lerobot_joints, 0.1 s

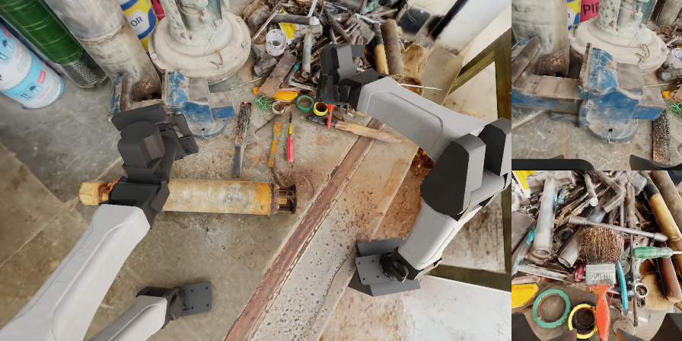R joints 16 119 97 -27 32 21, 518 -237 113, 68 -36 -64, -35 -92 14, 45. L joints -13 79 49 4 -12 -12, 404 238 168, 90 0 -43, 5 -99 10, 74. Camera 98 70 663, 35 -5 -94, -14 -99 0
{"right_j1.pos": 15.9, "right_j2.pos": 119.4, "right_j3.pos": 97.3, "right_j4.pos": -27.0, "right_j5.pos": 32.0, "right_j6.pos": 20.9, "right_grip.pos": 60, "left_j1.pos": -12.9, "left_j2.pos": 78.8, "left_j3.pos": 48.8, "left_j4.pos": 3.8, "left_j5.pos": -11.6, "left_j6.pos": -12.2, "left_grip.pos": 100}

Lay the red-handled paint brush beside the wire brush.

{"right_j1.pos": 14.6, "right_j2.pos": 121.0, "right_j3.pos": 94.2, "right_j4.pos": -23.4, "right_j5.pos": 31.3, "right_j6.pos": 18.1, "right_grip.pos": 60, "left_j1.pos": -12.9, "left_j2.pos": 78.8, "left_j3.pos": 48.8, "left_j4.pos": 3.8, "left_j5.pos": -11.6, "left_j6.pos": -12.2, "left_grip.pos": 100}
